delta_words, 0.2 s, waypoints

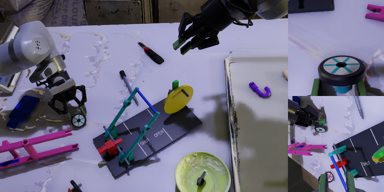R 52 567 627, -71 70 -3, 71 71 -1, 23. L -314 827 592, 32 79 -52, -86 1 -51, 42. Camera 846, -7 78 63, 100 9 0

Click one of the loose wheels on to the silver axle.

R right 0 open 1 L left 2 near 5 tipleft 1 close 1
